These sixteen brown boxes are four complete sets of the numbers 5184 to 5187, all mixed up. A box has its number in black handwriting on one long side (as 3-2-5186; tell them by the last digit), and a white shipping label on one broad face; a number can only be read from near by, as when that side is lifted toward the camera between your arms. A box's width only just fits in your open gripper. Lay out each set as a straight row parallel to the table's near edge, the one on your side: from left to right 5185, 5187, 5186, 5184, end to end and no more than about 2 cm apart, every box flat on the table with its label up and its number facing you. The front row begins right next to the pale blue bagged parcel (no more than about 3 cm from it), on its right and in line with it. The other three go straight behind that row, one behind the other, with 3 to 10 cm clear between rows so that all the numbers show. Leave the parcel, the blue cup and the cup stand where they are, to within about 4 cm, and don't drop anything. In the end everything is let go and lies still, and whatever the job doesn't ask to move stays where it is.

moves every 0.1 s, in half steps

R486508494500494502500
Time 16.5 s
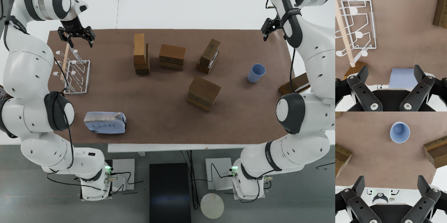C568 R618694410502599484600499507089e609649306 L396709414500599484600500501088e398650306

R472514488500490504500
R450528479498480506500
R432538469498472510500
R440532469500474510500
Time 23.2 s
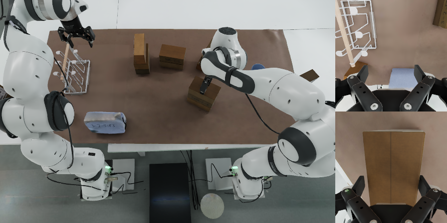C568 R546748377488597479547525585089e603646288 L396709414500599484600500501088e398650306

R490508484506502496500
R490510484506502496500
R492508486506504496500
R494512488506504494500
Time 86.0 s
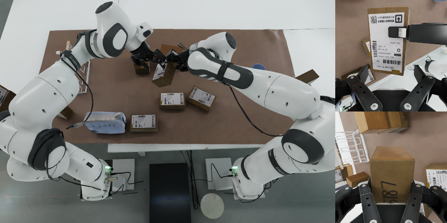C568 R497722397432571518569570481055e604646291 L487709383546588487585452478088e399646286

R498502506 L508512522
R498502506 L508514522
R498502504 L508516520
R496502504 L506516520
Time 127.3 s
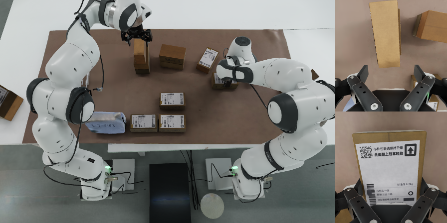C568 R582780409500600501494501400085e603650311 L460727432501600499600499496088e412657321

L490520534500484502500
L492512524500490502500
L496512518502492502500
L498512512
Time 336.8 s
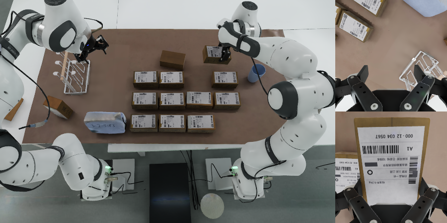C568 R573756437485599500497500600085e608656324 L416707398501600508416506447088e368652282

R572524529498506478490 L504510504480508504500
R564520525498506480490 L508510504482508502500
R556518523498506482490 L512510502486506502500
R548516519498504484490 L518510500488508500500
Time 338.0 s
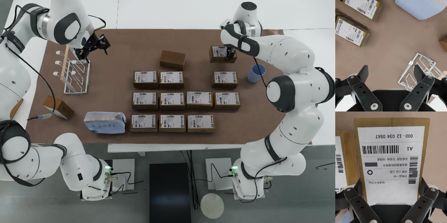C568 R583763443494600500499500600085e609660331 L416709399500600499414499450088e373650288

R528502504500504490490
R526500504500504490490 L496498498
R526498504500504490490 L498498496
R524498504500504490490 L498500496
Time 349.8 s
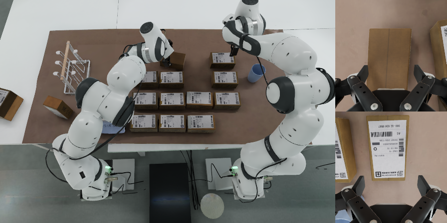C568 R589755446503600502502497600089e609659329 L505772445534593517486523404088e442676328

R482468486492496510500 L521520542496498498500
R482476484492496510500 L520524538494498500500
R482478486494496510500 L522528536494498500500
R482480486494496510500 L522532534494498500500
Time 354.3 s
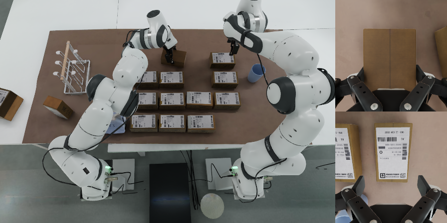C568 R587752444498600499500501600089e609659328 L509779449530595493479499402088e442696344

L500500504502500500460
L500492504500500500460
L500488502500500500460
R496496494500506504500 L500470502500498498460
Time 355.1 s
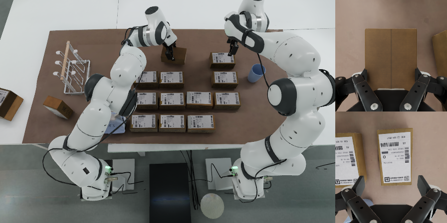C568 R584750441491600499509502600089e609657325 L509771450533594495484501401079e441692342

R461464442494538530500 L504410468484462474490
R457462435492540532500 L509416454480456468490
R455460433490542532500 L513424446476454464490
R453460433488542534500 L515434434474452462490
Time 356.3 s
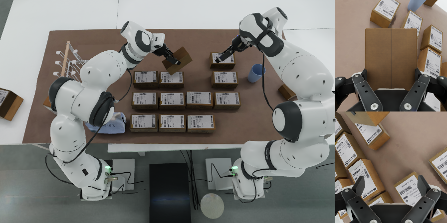C568 R564735415443582498555540573089e604647300 L513749423573568496532461414079e426662321

R453446429470532536500 L509432430462460462490
R451444431470530536500 L509430432462462462490
R451442431468530538500 L509428436460464462490
R451440431468528538500 L509426438460464460490
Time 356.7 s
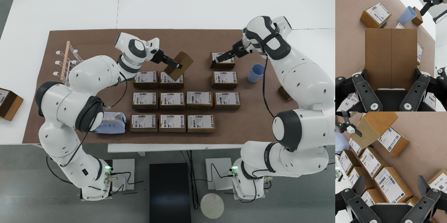C568 R557730405429571497557560556089e602646293 L515744412583555497537440429079e420656314

R451440431466526538500 L509424440458466461490
R449438431466524538500 L509422442458468461490
R447436433464524538500 L509418444456470461490
R445434433464522538500 L509414446456472461490
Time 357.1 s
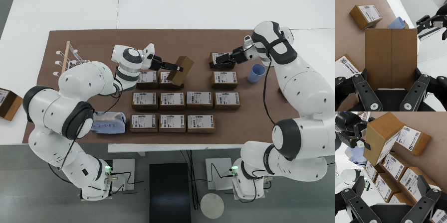C568 R551724396418557496552578535089e601646286 L516739401591541499534422448079e414652308

R445432431462520538500 L509408448453474459490
R445432433464518538500 L507404448453478457490
R445432433464516536500 L507402448453480457490
R443436441468512532500 L507402450453482457490
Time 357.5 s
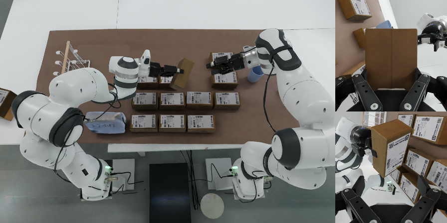C568 R544719387409542496541590514089e599646279 L517732391597526501525408469079e408649302

R441440449474508530500 L507404454455484457490
R454446463482504522500 L506416472466488464490
R454452473488502518500 L504420480470490468490
R454454481492500516500 L504424490474490470490
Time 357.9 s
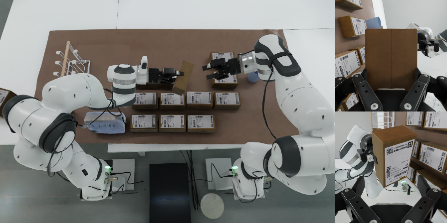C568 R538717382406535496535594503089e599647274 L518726383599514502514402486079e404648298

R454454485494500514500 L504424494476492472490
R456458489496498512500 L504430498480492474490
R458462493500498508500 L504432504484492478490
R460464496502498508500 L504434510486492480490
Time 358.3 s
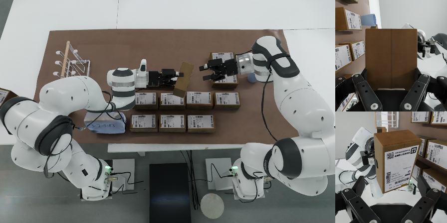C568 R534716381405532495532595501089e599647274 L518724380600508502508400494079e403648296

R462466498502500506500 L504436512488494480490
R468468500 L502438516490494482490
R470468500 L502442520492494484490
R468468500 L502444522494494486490
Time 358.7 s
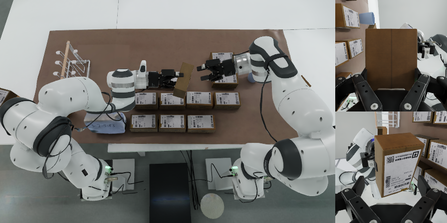C568 R531715380405531495531595500089e599647273 L519723379600506502506400497079e402647296

R470468500 L502444524494494486490
R474468500 L502444524494494486490
R478468500 L502452522496496488490
R480466502 L500466518498496492490
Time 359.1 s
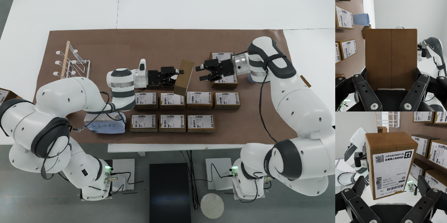C568 R530715380405531495531595500089e599647273 L519717380600501504501400500079e401647295

R482466502 L500482516
R484472500 L500496512
R488478502 L500502508
R494486504 L500506504
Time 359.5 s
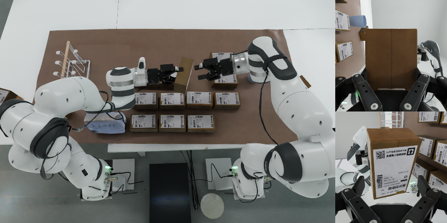C568 R528712380405530496530595501089e598647271 L519715381600499505499400500079e401647294

R498494506 L502506504
R500498506 L502506502
R500502506 L502506502
R500502504 L502506502
R500502504 L502506502
R500502504 L504506502
R500502504 L504506500
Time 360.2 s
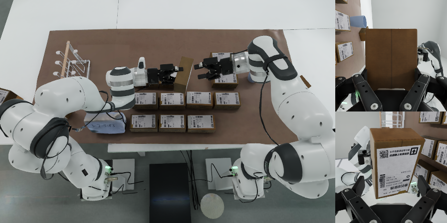C568 R527711380405530496530595502089e598647271 L518715381600499505499400500079e401647294

R500504504 L504506500
R500504504 L502504502
R500504504
R500502504
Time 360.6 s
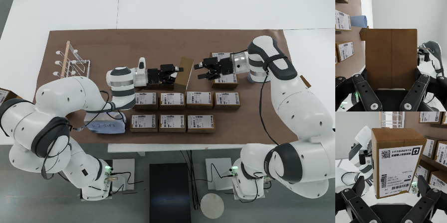C568 R527711380405530496530596501089e598647271 L519716382600500505500400500079e401647295

hold
hold
hold
hold
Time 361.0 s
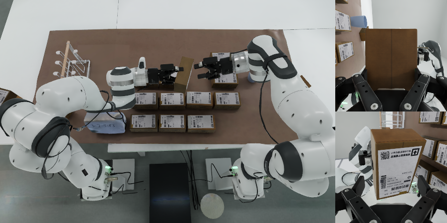C568 R527711381404529496529596501089e599647272 L519716382600500505500400500079e401647295

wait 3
R506502494502500502500
R510502492
R496502492
R480502490
R468502490
R458502491
R464508492
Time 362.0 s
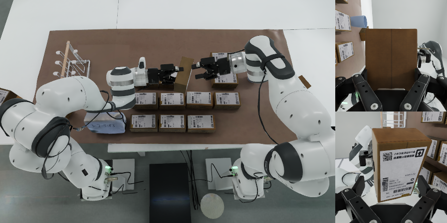C568 R524711380404529495529596501089e598647272 L519716382600500505500400500079e401647295

R472512494
R482522496
R490532498
R494542498
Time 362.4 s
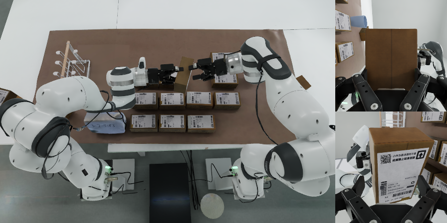C568 R521713380405529495529596501089e598647273 L519716382600500505500400500079e401647295

R496548498
R494548496504500506500
R494544494504500508500
R492536494504500514500
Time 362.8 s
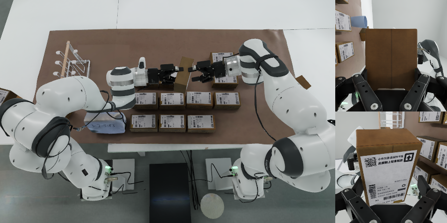C568 R521718380404527496527596501089e599646277 L519716382600500505500400500079e401647295

R490530492502500516500
R488524490502500522500 L502494496
R486520486500500528500 L502490494
R486516486500498532500 L502490494
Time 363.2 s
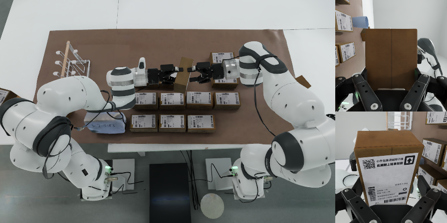C568 R519719381402517497517599500089e599646281 L519717382600500505500400500079e402647295

R486512484500498532500 L502490494
R486502486500498528500 L502490496
R484494486500498526500 L500490496
R486488486502498520500 L500490496
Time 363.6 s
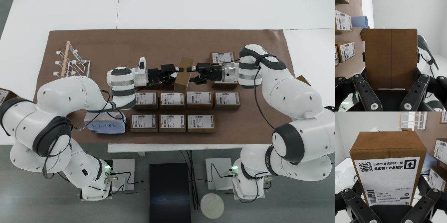C568 R517718381400504496504600499089e600646287 L519717382600500505500400500079e402647295

R488484484502498514500 L500492496
R492488486504500510500 L498496496
R496494486504500506500
R498498486 L498502498
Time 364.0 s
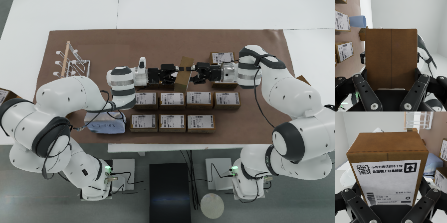C568 R516716381400500496500600499089e601646288 L519715382600499505499400499079e401647295

R500500486 L498504498
R500500486 L498504498
R500500486 L498504498
R500500486 L498506500
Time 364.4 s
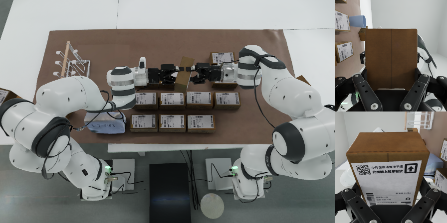C568 R515716380400500496499600500089e601646287 L519715381600499505499400499079e401647295

R502500488 L496506500
R502500490 L496506502
R504500494 L496504502
R504498496 L496502502
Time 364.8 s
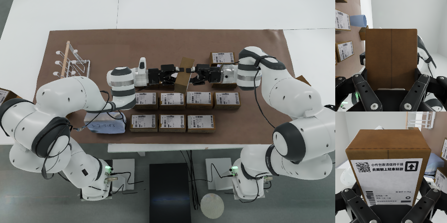C568 R515716379400498496498600501089e601646287 L519716381600499505499400499079e401647295

R502498498 L496502504
L496500504
R502496500 L496500504
R502496500
hold
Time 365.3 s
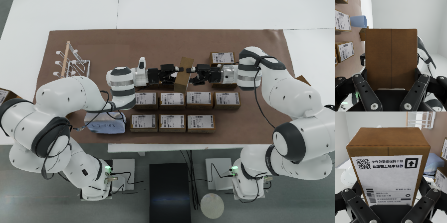C568 R515716379400498496498600501089e601646287 L519716382600500505500400500079e401647295

hold
hold
hold
hold
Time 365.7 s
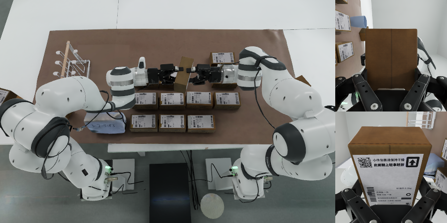C568 R515716379400498496498600501089e601646287 L519716382600500505500400500079e401647295

hold
hold
hold
hold
R500502502498500500460
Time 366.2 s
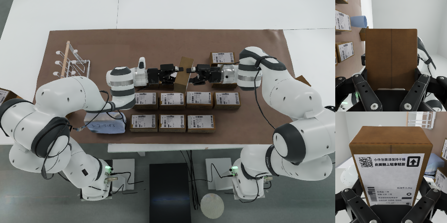C568 R515716379400498496498600501089e601646287 L519716382600500505500400500079e401647295

R500502502498500500460
R500502502498500500460
R500500502498500500460
R500500502498500500460
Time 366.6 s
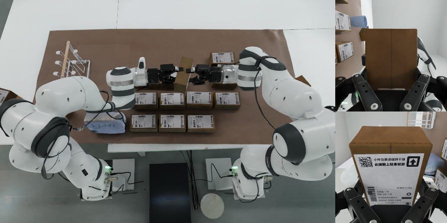C568 R515716379400498496498600501085e601646287 L519716382600500505500400500079e401647295

R500500502498500500460
L502502498500500500514
L500502498500500500510
L492502498500500500509
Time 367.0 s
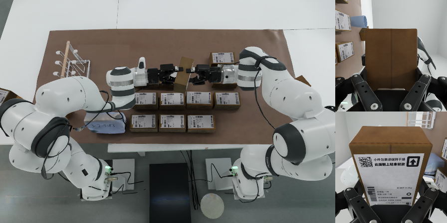C568 R516716379400498496498600501085e601646287 L519716382600500505500400500085e401647295

L484502498502500500507
R506500502 L464502496
R512500502 L446502497502500502500
R518504506496498496490 L422504495502502506500
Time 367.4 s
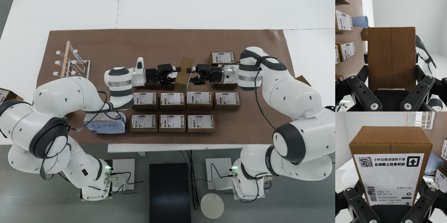C568 R516716380400498497498600500085e601646287 L515717381600501505501400499088e399647294

R522506510494498494490 L404502491502502508500
R520506508494496492490 L416500491500502506500
R516512512490496488490 L412502487500500508500
R510516518488494484490 L412504483502502510500
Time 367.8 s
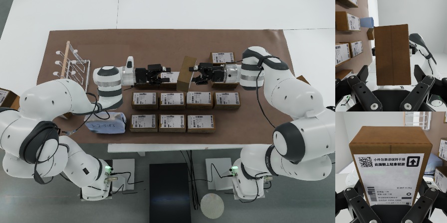C568 R519717381400500499500600494085e601646287 L503717381600507504507400498088e393647288

R506518522486494480490 L408506483502502514500
R500522532484496478490 L402506485502502516500
R494524538480496476490 L398506485502502520500
R489528542478496474490 L396508483502502520500
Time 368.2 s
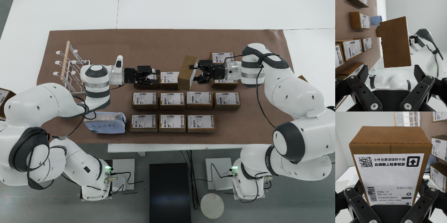C568 R521719385400509499509598484085e601646287 L489719379599516502516401496088e387647282

R486526534484496478490 L420506487502500516500
R480530538484496478490 L420506487502500516500
R478534540482496478490 L418510485502500518500
R479538544478496476490 L406512485502502520500
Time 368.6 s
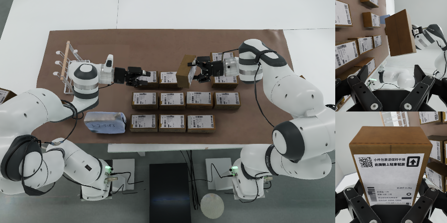C568 R520722389402518500518595473085e601646288 L477721378596526501526404494088e383648275

R478530540484496480490 L422506489502500516500
R479530542484496480490 L420504485502502514500
R479534544482498478490 L418506481502504516500
R477536546480500476490 L408508479502504518500
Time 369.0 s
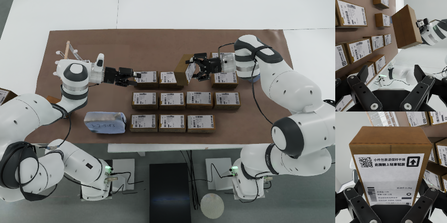C568 R519725393404527500525589463085e601646292 L465723377593536501536407491088e381650269

R476530540484498480490 L424504481500504512500
R476530540484498480490 L422502479500504512500
R477532542482500478490 L420506477500504516500
R475536548480502476490 L408508477500506518500
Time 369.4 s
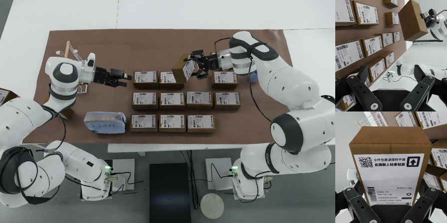C568 R518728398406535499531582452085e601647295 L453724376589545500545411489088e380651264

R474530540486500480490 L426502481500504514500
R475530542486500480490 L424500481500504514500
R475532544484502478490 L420502483500506516500
R475536550482504476490 L410502483500506518500
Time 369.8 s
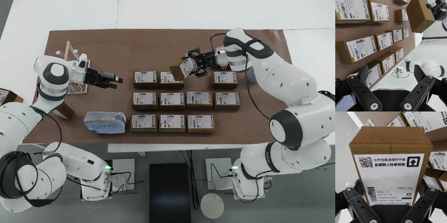C568 R516731402410544499536574443085e601647299 L441726373585553500553416486088e381652259

R475530544486502482490 L426498487498504514500
R475530544486502482490 L422498487498504514500
R475532546484504480490 L418500485498506516500
R475536550482506476490 L408502483500508520500
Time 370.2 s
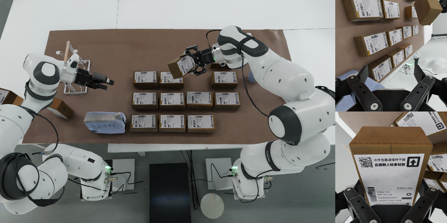C568 R515734406414552499539564434085e601648303 L429728372579561499560422484088e382652257

R475530544488504480490 L424498487498506516500
R473530546488504482490 L424498487500506516500
R475532548488506480490 L418500485500508516500
R475536552484508478490 L406504483500508520500
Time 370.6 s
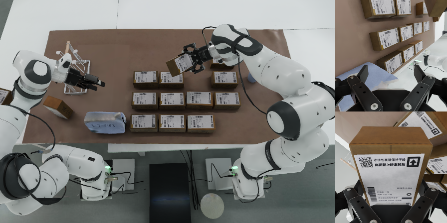C568 R514737410419559499541554426085e600649308 L417729371573569498567428483088e383652256

R473530546488506482490 L424500485500508514500
R471530548490506482490 L422500485500508514500
R473532552488508480490 L416504483500510516500
R473536554486510478490 L404508481500512520500
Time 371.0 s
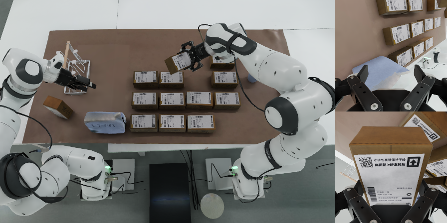C568 R513740415425566498540543419085e600651312 L405730369566575497574435481088e384653256

R473530548490508482490 L422504485500510514500
R473532550492508482490 L420504487500510514500
R475534552492510480490 L416508487498512516500
R475536556490512478490 L404512485498512520500
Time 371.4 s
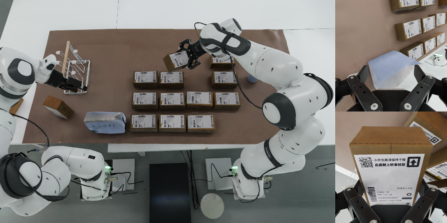C568 R511742419431573499537533413085e599653317 L394731368558581497579443477088e384653255

R475532550492508482490 L420510487496510516500
R475534552492510482490 L416510489496510516500
R477538556492512480490 L410512487494512518500
R477540560490514478490 L398516487494514520500
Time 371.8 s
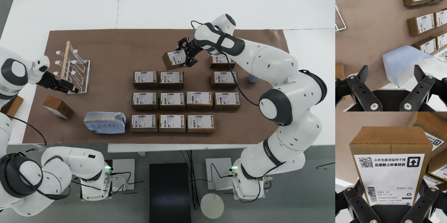C568 R510745423438578499532523408085e598655321 L382732366550587498583451475088e385653255

R475534552494510482490 L416514489492512516500
R473536554494510482490 L414514491492512516500
R475538554494512480490 L410516489492512518500
R477542558492514476490 L398518487492512520500
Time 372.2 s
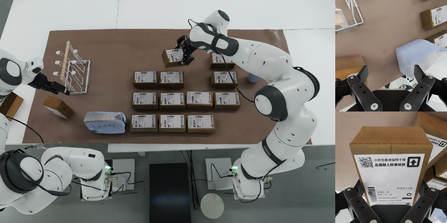C568 R509748428445583499524516404085e595658326 L370733365541591496587460471088e386652256

R477536548494510482490 L416514489492510516500
R475540552492512480490 L412518491492510516500
R477544552490514476490 L412522491492510516500
R479544552490514474490 L412526493492510516500
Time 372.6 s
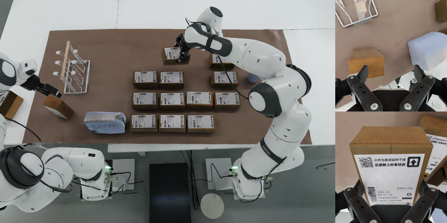C568 R507751434452588500515508401085e592662331 L359735363533594495589467469088e386651258

R475546554492514474490 L420532495494510516500
R475548552494514476490 L430534497494508514500
R479546550494512478490 L442534497494508510500
R481542542496506482490 L454530497492508508500
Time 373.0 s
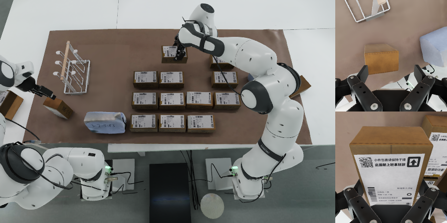C568 R505754438460592500505502400085e588667336 L351738362527596494591473467088e386651260

R484540538498504484490 L464532496492506504500
R486538534500502484490 L472532496492506504500
R486538530500502484490 L476534496494504502500
R486538526500502484490 L478534496494504502500
